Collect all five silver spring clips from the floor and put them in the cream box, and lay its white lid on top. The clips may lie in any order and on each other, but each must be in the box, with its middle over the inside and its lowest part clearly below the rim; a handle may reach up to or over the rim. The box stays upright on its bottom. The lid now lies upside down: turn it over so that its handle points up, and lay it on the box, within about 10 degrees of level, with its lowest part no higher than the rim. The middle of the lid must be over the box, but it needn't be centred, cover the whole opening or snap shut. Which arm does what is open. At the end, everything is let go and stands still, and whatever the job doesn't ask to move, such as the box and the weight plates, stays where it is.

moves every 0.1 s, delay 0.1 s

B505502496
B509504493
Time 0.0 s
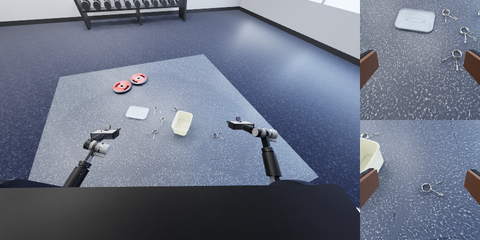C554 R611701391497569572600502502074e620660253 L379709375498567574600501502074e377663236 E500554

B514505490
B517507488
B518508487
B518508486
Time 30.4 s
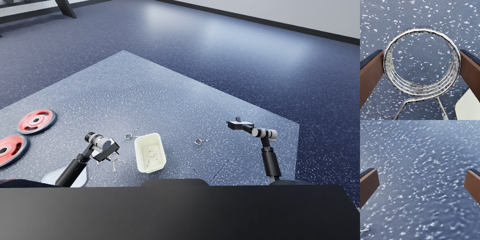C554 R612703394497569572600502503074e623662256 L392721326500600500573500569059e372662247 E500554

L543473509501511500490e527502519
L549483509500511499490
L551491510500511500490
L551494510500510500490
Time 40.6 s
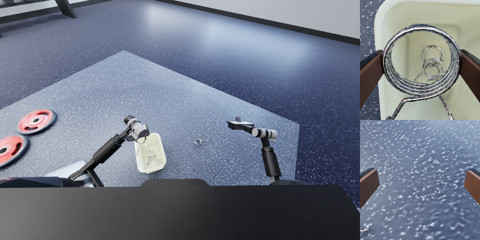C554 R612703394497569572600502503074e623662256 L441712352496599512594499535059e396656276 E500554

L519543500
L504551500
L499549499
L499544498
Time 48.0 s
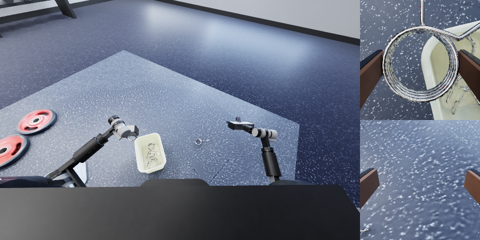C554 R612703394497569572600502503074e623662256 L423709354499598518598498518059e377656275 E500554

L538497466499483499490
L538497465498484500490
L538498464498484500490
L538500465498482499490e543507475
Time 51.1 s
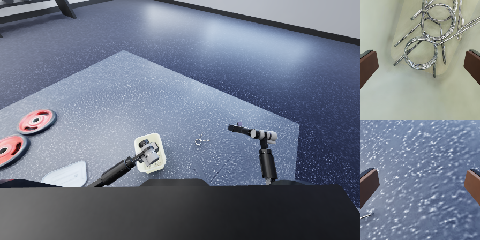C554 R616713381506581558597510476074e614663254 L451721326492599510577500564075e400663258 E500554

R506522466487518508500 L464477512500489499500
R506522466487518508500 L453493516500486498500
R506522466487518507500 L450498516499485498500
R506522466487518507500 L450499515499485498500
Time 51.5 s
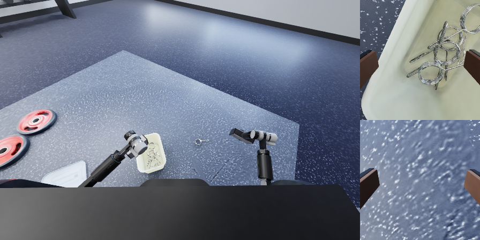C554 R619723365510593537584512447074e606663254 L432715332493599507562499578075e394663259 E500554

R506522467487518508500 L449500515500486499500
R506522467487518508500 L449501515500486499500
R506522467488518507500 L450504515499485498500
R506522467488518507500 L451507516499485498500
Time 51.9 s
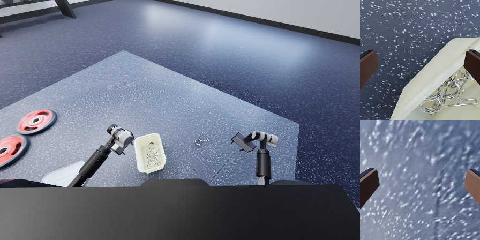C554 R623733349506599514564507423074e603662256 L409716338494600505543498590075e385662259 E500554

R504517473490514506500 L451511515500485499500
R504513480492511504500 L451514515500485499500
R503509488495507503500 L452518514499485498500
R501504494498503502500 L453520514499485498500e492496507
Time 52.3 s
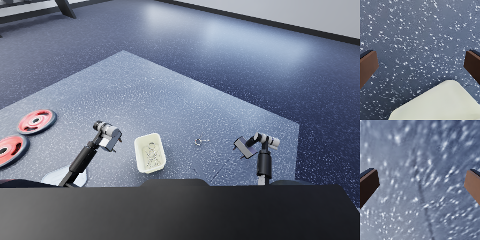C554 R624739340500600501549501413074e603662257 L388723345496600503520498598075e378661261 E500554

R500502497 L454521514499485499500e493496509
L455522513499486499500
L455522513499486499500
L455522514499485498500
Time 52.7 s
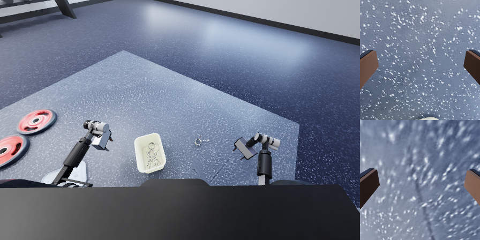C554 R624740339500600500548500412074e603662257 L367733350498600501498499600075e373658266 E500554

L461518512500488498500
L468515510500490499500
L478510506499493500500
L487505504499496500500
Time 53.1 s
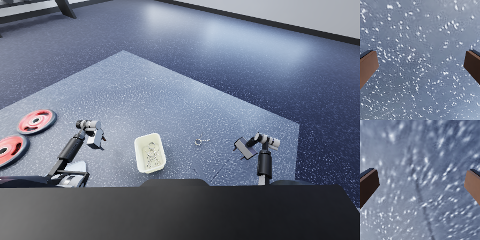C554 R624740339500600500548500412074e603662257 L353739354499600500482500598075e368655272 E500554

L495503502
hold
hold
hold
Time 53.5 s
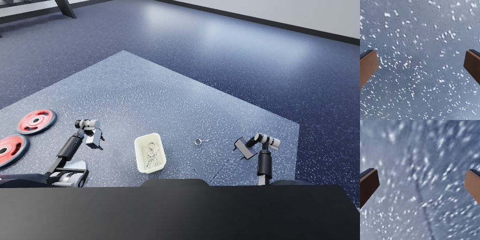C554 R624740339500600500548500412074e602662258 L352740355500600500481500598075e367654273 E500554

B502505505
B504509511
B505514515
B506517519
B506519521
B506519521
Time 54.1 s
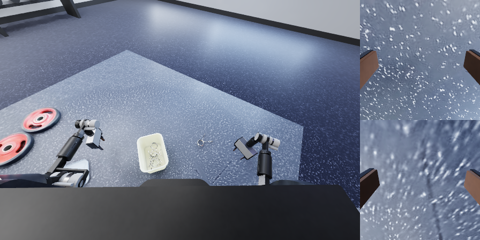C554 R622740340500600500548500412074e600662259 L350740357500600500481500598075e365654275 E500554

B506519522
B506519522
B506519522
B506519522
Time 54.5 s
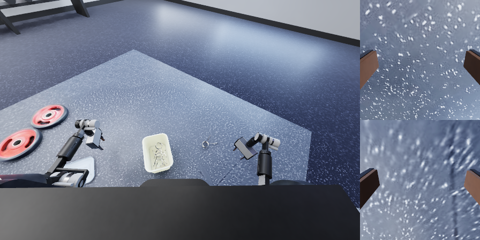C554 R621736340500600500549500413074e600658258 L348737354500600500480500598075e365650273 E500554

B506519521
B506519522
B506519521
B506519522
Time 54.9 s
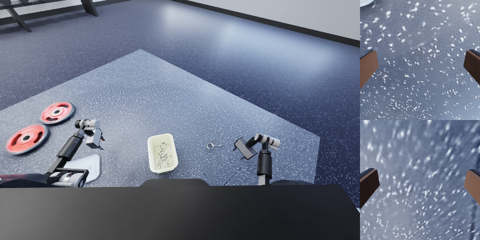C554 R625734336500600500549500413074e604657254 L352735349500600500480500598075e368648267 E500554

B506519522
B506519522
B506520522
B506520522
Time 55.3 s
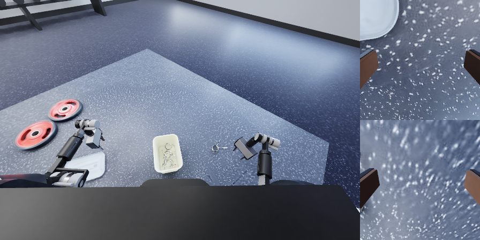C554 R620737337500600500548500412074e597659255 L347737355500600500481500598075e362651273 E500554

B506520522
B506519522
B506519521
B506519521
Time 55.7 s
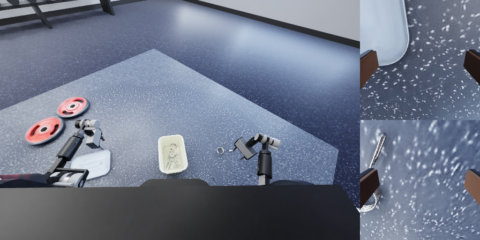C554 R620734341500600500548500413074e599656259 L348735355500600500480500598075e364648274 E500554

B506519522
B506519522
B506519522
B506519522
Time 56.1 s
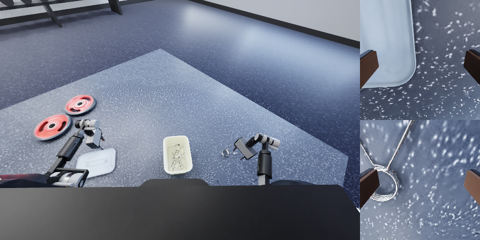C554 R618736336500600500548500412074e596659254 L346737352500600500481500598075e361650271 E500554

B506519522
B506519522
B506519522
B505514516
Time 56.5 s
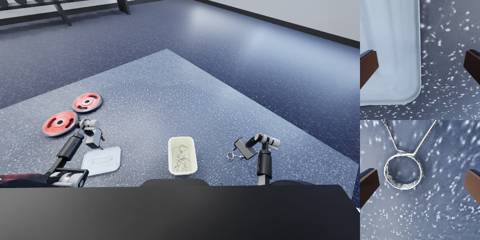C553 R622737341500600500549500413074e602660259 L350738355500600500480500598075e367651274 E500554

B503510510
B502506506
hold
hold
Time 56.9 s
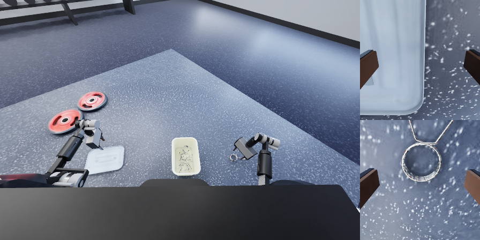C554 R621740338500600500548500412074e599662256 L348741355500600500481500598075e364654273 E500554

hold
hold
hold
R500512500499501500500 L499512502501500500460
R500524500 L499524503501501500460
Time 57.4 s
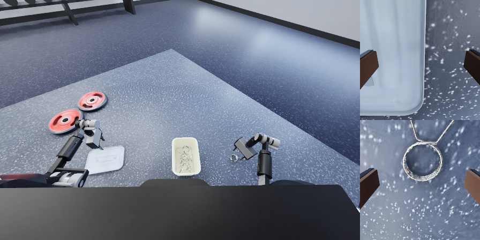C554 R621740336500600500547500412074e599660255 L348740355499600501481499598051e364651274 E500554

R500524499 L500524502500501500477
R501521499 L501521502500500500490
R500511500 L501511501
R500502500 L500502500
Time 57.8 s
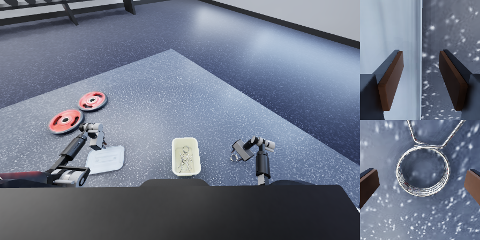C554 R621748336500600499547500412074e600659256 L349749356499600501482499598030e364650276 E500554

hold
hold
R499505499501500499500
R497511497
R497513497
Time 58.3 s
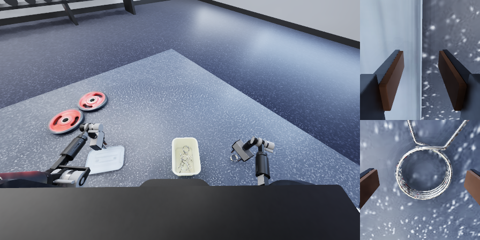C554 R621750336501600501547500412074e600660256 L349749356499600501482499598030e364650276 E500554

R500513499
R500513500
R500512500
R500506499500500500460
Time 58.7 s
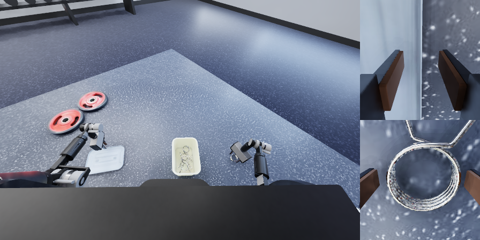C554 R621756336500600500547500412074e600660256 L349749356500600501482499598030e364650276 E500554

R500501499500500500460
R500500500500500500460
R500500500500500500460
R500500500500500500460
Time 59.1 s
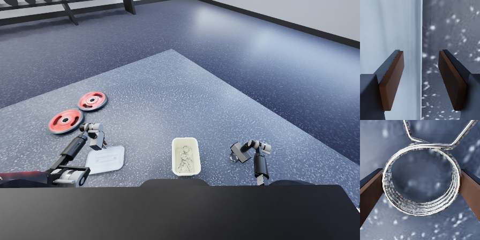C554 R621756336501600500547500412060e600660256 L349749356500600501482499598030e364650276 E500554

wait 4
R499487500 L502505500
R498474500 L504510501499500500500
R484468499499493500490 L503511501
R470464497499486500490 L501511501
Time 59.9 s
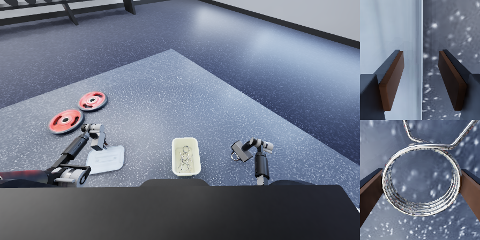C554 R617746335500600499551499414060e598660254 L350752356499600500482500598030e365649278 E500554

R464466496499483501490 L500510500
R460469495498481501490 L500508500
R459469496499481500490 L500504500500500500471
R459468497499481500490 L501501500500500500471
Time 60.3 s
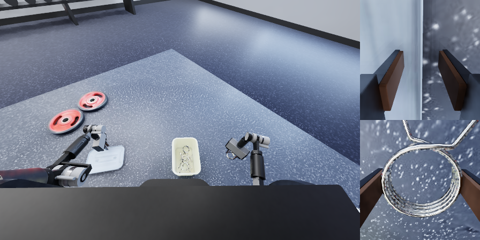C554 R600732333500600497573498432060e592660252 L349755356499600500482500598006e365649280 E500554

R459468496498481501490 L501500500500500500494
R459469496498482501490
R458471497499481501490
R456472497499481501490
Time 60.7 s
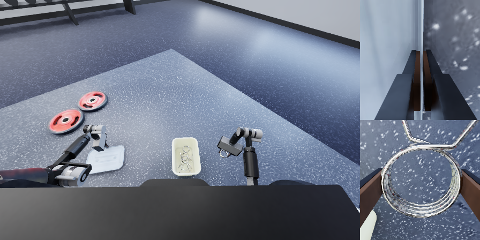C554 R581718330500600494590497457060e585658253 L350755356499600500482500598002e365649280 E500554

R454477496499481500490
R452480496499480500490
R451484495498480501490e492496512
R450488495498481501490e494496513
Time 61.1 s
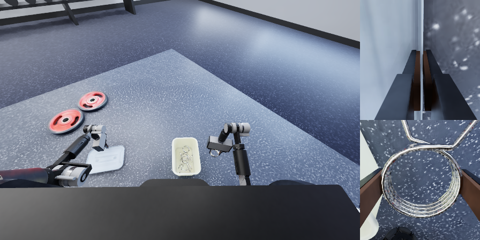C554 R560709328501600491599498486060e579656256 L350755356499600500482500598002e365649280 E500554

R450492495499481500490
R448495495499481501490
R448496494498481501490
R448496494498481501490e486490519
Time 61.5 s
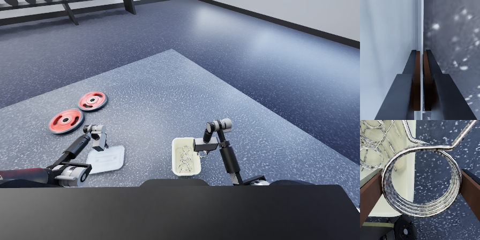C554 R537707325503599489599498516060e573653261 L350755356499600500482500598002e365649280 E500554

R453507495498482501490e492492519
R460519497499483500490
R475535497499491500490
R490548498
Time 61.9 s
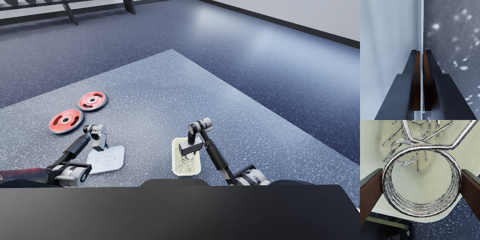C554 R520716323505599488593500537060e568650266 L350755356499600500482500598002e365649280 E500554

R498546498e509502506
R500542498e510502509
R502532501
R501521500
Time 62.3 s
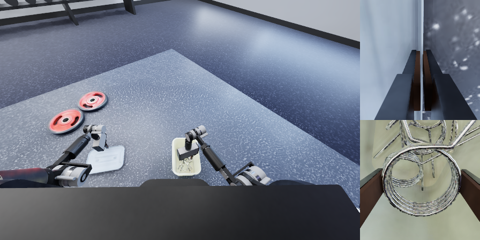C554 R519734323505599487593500537059e570650268 L350755356499600500482500598002e365649280 E500554

R501516500
R501514499
R500508499500499500515
R500502500500499500515e504501504
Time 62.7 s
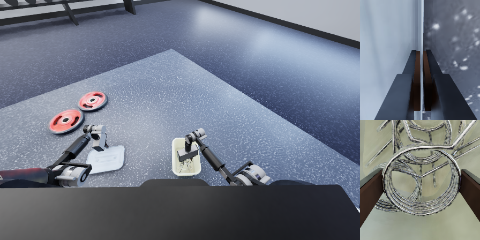C554 R519739323505599487593500537066e570650269 L350755356499600500482500598002e365649280 E500554

R500500500500500500508e505501504
hold
hold
hold
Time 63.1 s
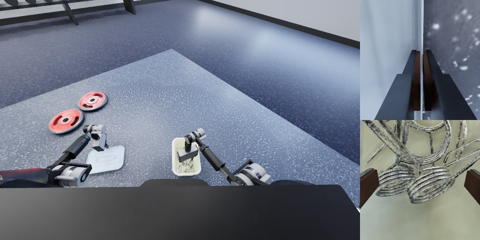C554 R519739323505599487593500537074e571650270 L350755356499600500482500598002e365649280 E500554

hold
hold
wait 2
R500488500 L500488500
R500476500 L500475500
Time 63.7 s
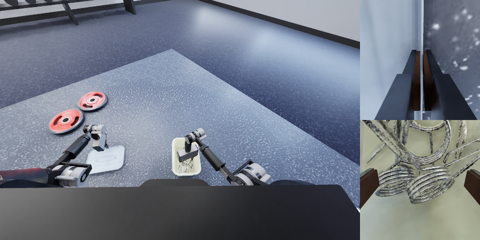C554 R519737323505599487593500538074e571650270 L350753356500600500482500598002e365649278 E500554

R500464501 L508465499502503497499
R500455501 L517458498504506495499
R504457501501501503500 L527461497506509493499
R508460502501503505500e520506503 L535465497508511490499
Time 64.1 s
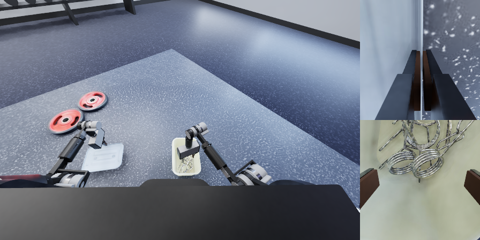C554 R520719323503599488593502537074e574652268 L358736355507600505491496599002e365653269 E500554

R508472502501506512500e530512495 L537467496508511490499
R508482504503508519500 L538467495508512490499
R511486501502510521500 L538466495509512490499
R513486500501510521500 L537466495508511490499
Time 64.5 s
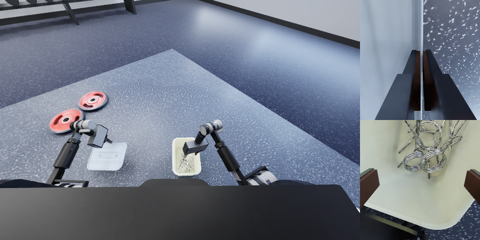C554 R523708324476597491593526526074e585657262 L375721354525596515507482598002e367657260 E500554

R514486500501510520500 L538467495508511489499e510505489
R513487501502510520500 L538467496508512490499e511504491
R513487501502509521500 L538466495508512490499
R514486501501509521500 L538465496509511489499
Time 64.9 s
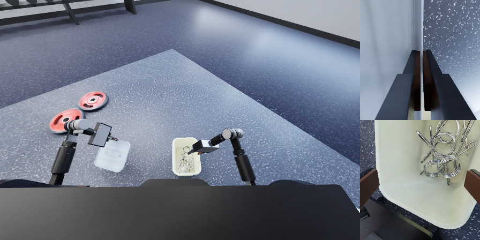C554 R528701325445583500582555514074e594661248 L393705351544588520521468593002e371659256 E500554

R514486501501510520500 L537466496508511490499
R514487501501510520500 L537466495508512490499
R514487500501509521500 L538466495509512490499
R513486500502510521500 L538466495508511490499
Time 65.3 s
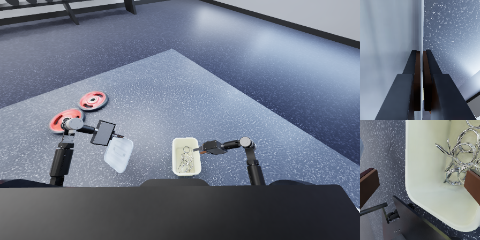C554 R534694326421561511561579505074e597662235 L410690349561576521530452583002e374659255 E500554

R513486501501510521500 L538466496508511490499e515501505
R513486501501509521500 L538465496509512490499e516500507
R514485502502510520500 L538464496508512489499
R514486501501510521500 L538465496508511490499
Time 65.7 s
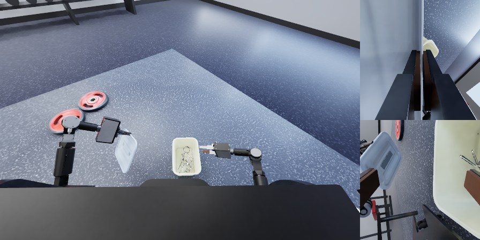C554 R540687327409532526533594500074e596661225 L427674347576562517535438570002e379659257 E500554

R512487501501509520500 L538465496509511490499
R511487502501508518500 L538465495508512489499
R508490501501506513500 L538466495508512490499
R506494501500504509500 L538466495509511490499
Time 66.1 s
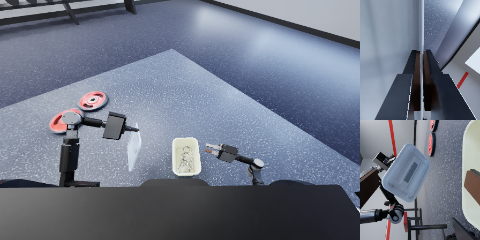C554 R545681328407507537507600500074e591660221 L445659345588547509535424554002e385658262 E500554

R504497501500503506500 L540468495509512489499
R502498500501502504500 L542471495508512489499
L545478494509512489499
L548485493510513488499
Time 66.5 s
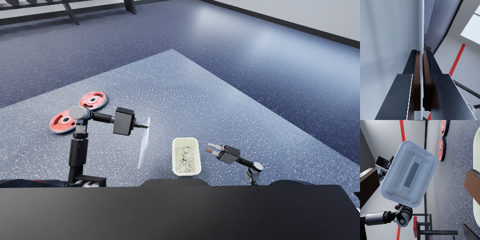C554 R546680328408500540500600500074e590659220 L464647342595531498530412536002e392656268 E500554

L549493493509513488499e509495513
L550500493508513489499e505494515
L548509492508513490499
Re505501498 L548512493508512489499
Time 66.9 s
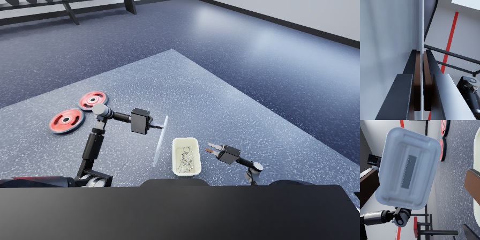C554 R546680328408500540500600500074e590660220 L486647339597515481518403518002e398653274 E500554

Re505501498 L548513493508511490499
L548513494508511490499e510484529
L541511495507510491499e505482533
L533511495506509494499
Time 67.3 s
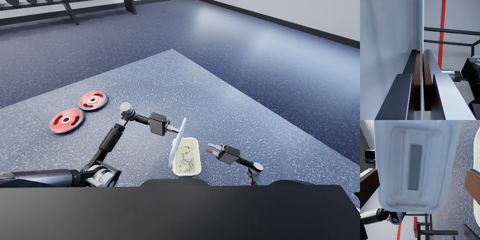C554 R546680328408500540500600500074e590660220 L506653336594503466505400504002e406648283 E500554

L523506497504506495499
L514502499502503497499
L506501500e495494511
Le491498507
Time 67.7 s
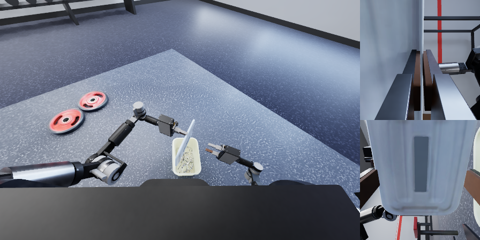C554 R546680328408500540500600500074e591660220 L514654335592500460500400500002e409643290 E500554

hold
hold
hold
R489500502500500500463
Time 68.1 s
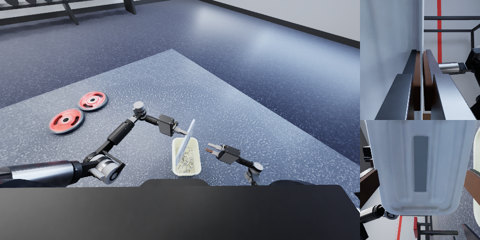C554 R546680328408500540500600500074e589659220 L513655335592500460500400500002e408642291 E500554

R478500503500500501463
R466499504501500502486
R457499505
R458499505501500501500
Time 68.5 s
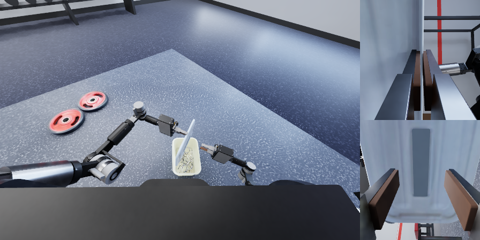C554 R532680330408498540498600500038e584658221 L513655336592500460500400500002e408642291 E500554

R462499505501500502500
R470499507e496500504
R477499508e503502505
R485500505
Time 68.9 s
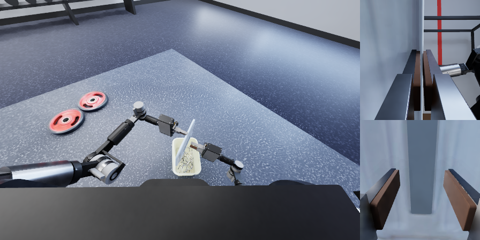C554 R518680332409497540497600501037e578657222 L513655336592500460500400500002e408642291 E500554

R490499504
R491499504
R491500504e505502503
R495500502e507503502
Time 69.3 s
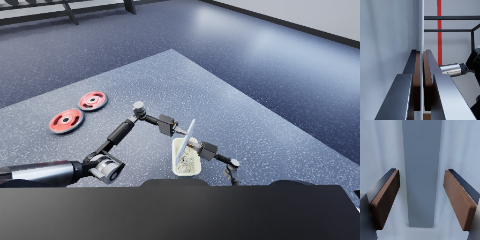C554 R514680334409496541497600501037e578657223 L513655336592500460500400500002e408642291 E500554

hold
hold
hold
R500500500500500500462
